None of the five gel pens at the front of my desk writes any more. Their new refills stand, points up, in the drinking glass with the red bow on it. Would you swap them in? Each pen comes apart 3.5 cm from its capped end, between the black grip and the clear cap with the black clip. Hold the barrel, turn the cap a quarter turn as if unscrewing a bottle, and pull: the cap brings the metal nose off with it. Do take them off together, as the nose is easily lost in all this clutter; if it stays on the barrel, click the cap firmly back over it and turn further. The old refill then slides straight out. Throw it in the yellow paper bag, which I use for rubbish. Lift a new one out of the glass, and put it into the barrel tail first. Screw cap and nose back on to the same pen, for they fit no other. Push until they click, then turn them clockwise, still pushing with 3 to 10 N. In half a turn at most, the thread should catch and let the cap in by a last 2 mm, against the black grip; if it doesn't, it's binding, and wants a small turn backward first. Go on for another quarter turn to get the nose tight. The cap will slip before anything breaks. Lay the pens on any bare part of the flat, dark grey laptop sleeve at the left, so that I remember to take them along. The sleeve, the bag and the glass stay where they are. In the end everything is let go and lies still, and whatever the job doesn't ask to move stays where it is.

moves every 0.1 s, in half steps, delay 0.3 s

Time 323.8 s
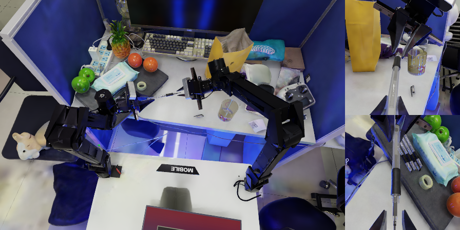C562 R508679371413549505478453585014 L484679365597499525525498403008

R562506495493500485506
R561514489488502477500
R567522484485504469500
R569528480483504463500 L500500500457502490492
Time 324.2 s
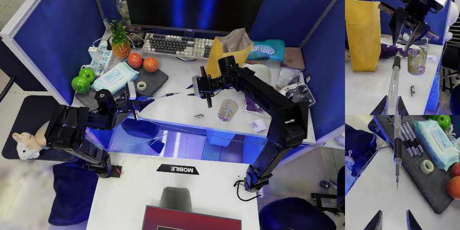C562 R521680373417555506478457587023 L484679365597499525525498403008

R568536478481506461500 L500500500416502479492
R557546481479506462500 L500500500389500471492
R551554484479506462500 L500500500383500470492
R539566487479506462500 L500500500381500470492
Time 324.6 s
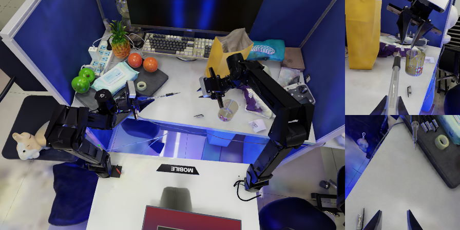C562 R531683372428569504474467591023 L484679365597499525525484404008

R529572490481506463500 L500500500385500469492
R515552493486506475500 L500498500422500480492
R507544493488504479500 L500496500438500483492
R503544494489504483500 L500498500445500485492
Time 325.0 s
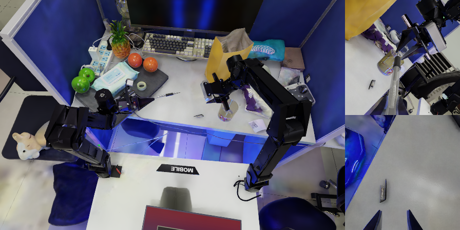C562 R540694370449586498472486595023 L484679364597500525514416447008

R503548494489504483500 L500498502447500484492
R504540496491504485500 L500498502455500488492
R504532496493502487500 L500498500465500491492
R504526496493502489500 L500498500463500491492
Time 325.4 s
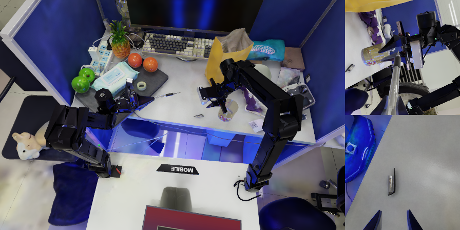C562 R541700369457590494473493596023 L484678364597500526506403477008

R504522496493502491500 L500498500459500489492
R502522496493502493500 L500498502457500488492
R502522496495502492500 L500498502459500489492
R502520496495500492500 L500498502459500489492
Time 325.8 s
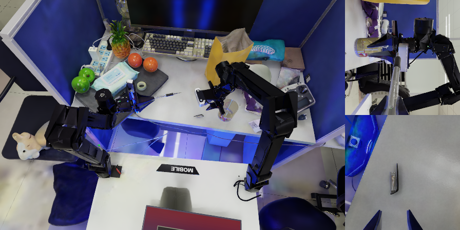C562 R542705369464593492474498597023 L484678364597500526499400502008

R502518496495500492500 L500498500465500491492
R501514494496500494500 L500498500438500483492
R502508496 L500498500410500475492
R502506496 L500498500430500482492
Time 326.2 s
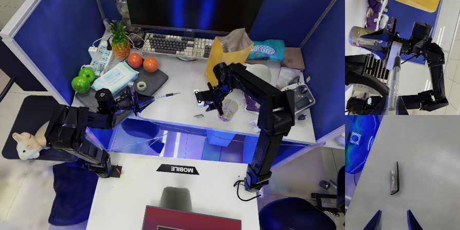C562 R542708369468594491475500597023 L484678364597500526493404527008

R502506496 L500500500467500491492
R502506496 L500500502492500497492
R502504496
R502502496
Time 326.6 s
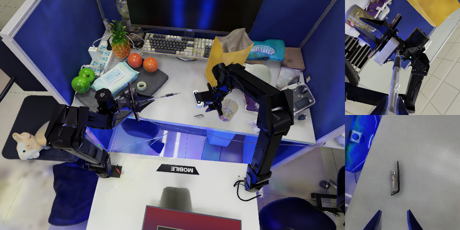C562 R542709369469595491475501597023 L484677365597500526483424563008

R502502496
hold
hold
hold
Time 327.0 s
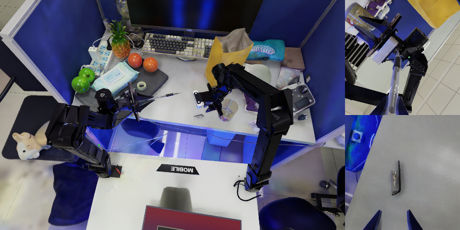C562 R542709368469595490475502597023 L484677365597500526483425564008

R489520493
R477538488498498500500
R469556489
R469564493
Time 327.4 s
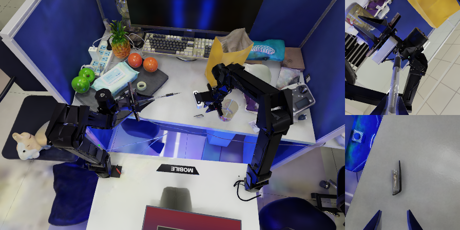C562 R542710368470595490475502597023 L484677365597500526483425563008

R476552498
R484536503
R493514507
R496508502
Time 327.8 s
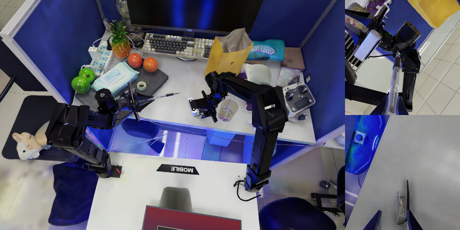C562 R537720365470595487473505596023 L484677365597500526483425563008

R498506500500500500476
R498502502502500500476
R500500502502500500487
R500500502502500500487
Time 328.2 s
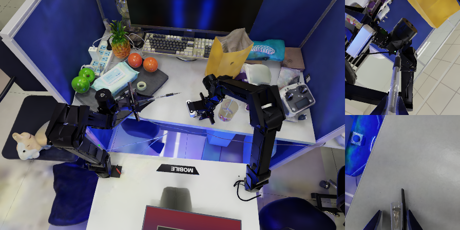C562 R536723365470595488474503596018 L484677365597500526483425564008

R500500502502500500487
R506480503
R512458505504500502490
R510428505517500507490
R506408505529500510490
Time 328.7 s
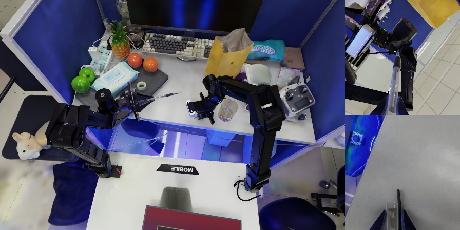C562 R536723365470595489474503596013 L484677365597500526483425564008

R500408504535500511490
R494418504537500511490
R488424505539500513490
R487422507539500513490
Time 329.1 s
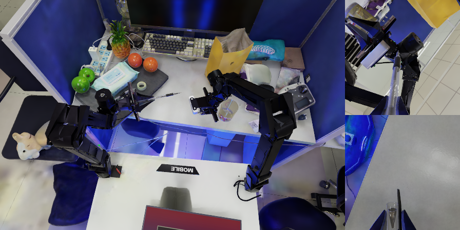C562 R537710366466594500474491596013 L484677365597500526483425563008

R474412520539502513490
R460406527537502511490
R439416541525502508490
R426426552512502505490
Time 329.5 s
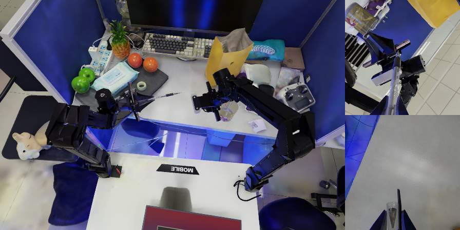C562 R535695367459588525476463590013 L484677365597500526483425563008

R443460535
R471486508
R486496499
R484492503
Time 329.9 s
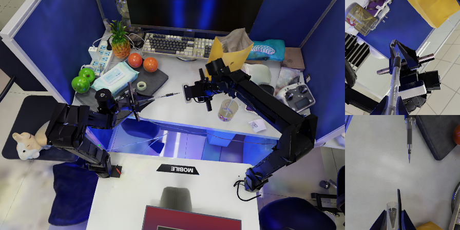C562 R522682375456583535477452585013 L484677365597500526483425563008

R482492503
R484490501
R486490503
R492492503
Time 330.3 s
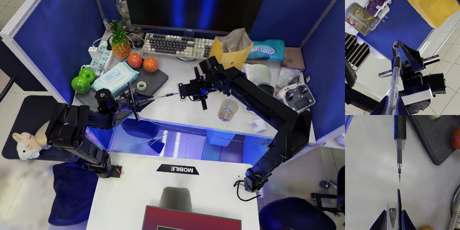C562 R519682375457584534477453585013 L484677365597500526483425563008

R496494502
R498494502
R498494502
R500494504
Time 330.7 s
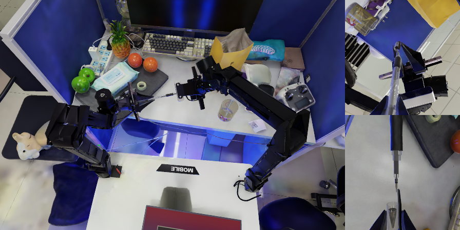C562 R518681375457584534477453585013 L484677365597500526483425563008

R500496502
hold
hold
hold
R498498502
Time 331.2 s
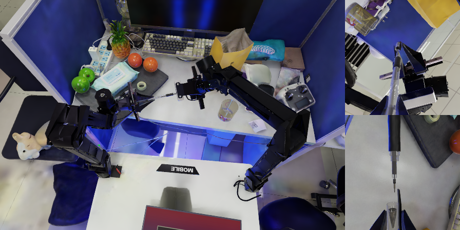C562 R518681375457583535477453585013 L484677365597500526483425563008

R496498504
R494498502
R494502500
R488502497
R484500495
R482498496
R484500497
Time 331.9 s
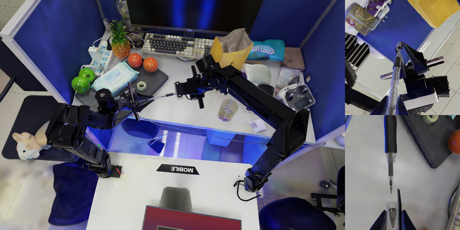C562 R517681375457583535478453585013 L484677365597500526483425563008

R488502497
R488500499
R486498499
R490500499
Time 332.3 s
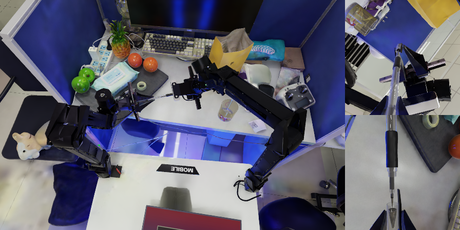C562 R514681374457583534477453585013 L484677365597500526483425563008

R492500499
R490500501
R492500501
R494498500
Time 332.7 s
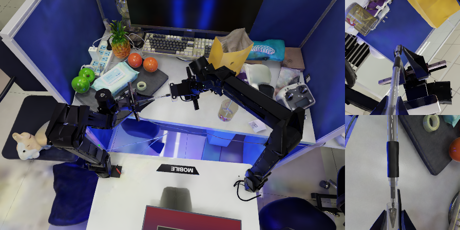C562 R512681374457583534477453585013 L484677365597500526483425563008

R498498502
hold
hold
hold
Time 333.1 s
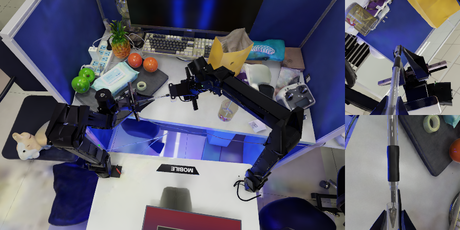C562 R511681374457583534478453585013 L484677365597500526483425563008

R492498501
R486498497
R480498496
R478498496
R471494490500496506490
R465490485499490510490
R450486476497484516490
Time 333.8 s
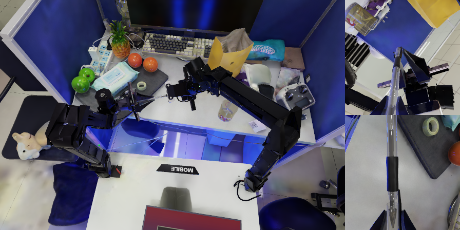C562 R508681373457583535477453585013 L484677365597500526483425563008

R437482469496480520490
R439482469494480521490
R437480465494478523490
R428476460492476527490
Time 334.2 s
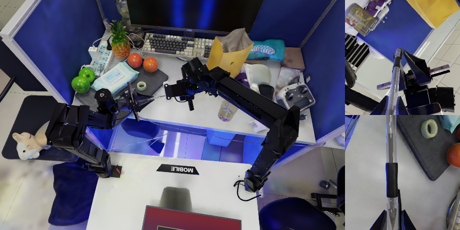C562 R506680373456583535477452585013 L483677365597500526483424563008

R426476458492474529490
R428476458492474527490
R430476458492474527490 L504500498
R430476456492474527490 L504500498
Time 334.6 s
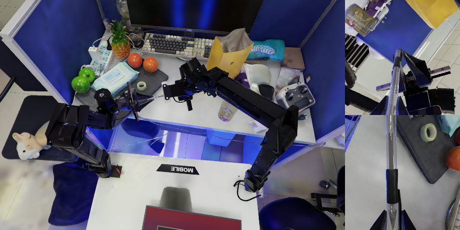C562 R505681373456583535477452584013 L483677365596500527482424563008

R430476456492474527490 L504500496
R439478461492478525490 L506500496
R445480462492480521490 L506500498
R451482466494482521490 L506502498
R455484468494484519490 L506502498
R459486471493484517490 L506500498
R466486475493486515490 L506500498
R468486475495486512490 L506500498
R468486475495486512490 L506500498
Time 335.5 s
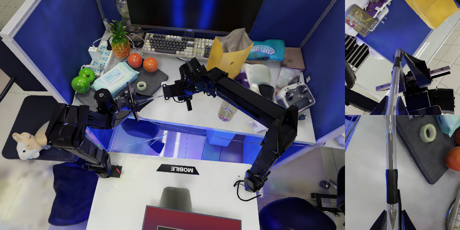C562 R505681373456582536477451584013 L483677365596500527482425563008

R466486475495486514490 L504500498
R466486475495486514490 L504500498
R466486475495486514490 L504500498
R466486475495486514490 L504500498
R466486475495486514490 L504500498
R466488477495486514490 L504500498
R466488477495486514490 L504500498
R464486475493488513490 L504500498545500512492
R462486473491488513490 L504500498592500524492
R464486473491488513490 L504500498623500534492
R464488475493486515490 L504502500631500535492
R464490475493486515490 L502502500633500535492
R464490475493486515490 L502500500633500535492
